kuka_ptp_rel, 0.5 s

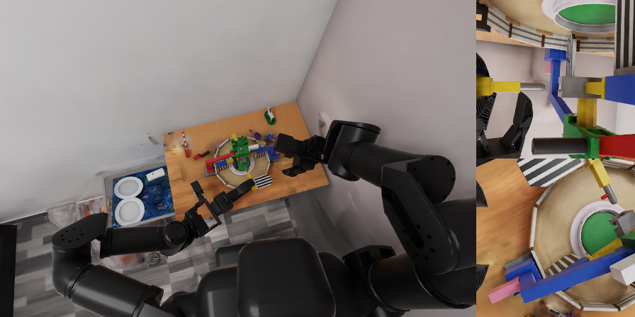R joints 11 -177 -2 -131 -115 -1 29, 372 -152 123, 11 26 -96, 94 -35 2, 52. L joints -100 61 -145 -146 155 -26 -30, 322 -9 107, 45 -89 -4, 7 -1 100, 16. Camera 163 52 908, 31 -4 -95, -15 -99 -1

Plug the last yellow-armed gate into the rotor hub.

R: GRIP(52.3)
L: PTP_REL {A1 -0.04, A2 -0.25, A3 0.43, A4 0.92, A5 0.65, A6 0.78, A7 -0.28}
L: GRIP(0.0)
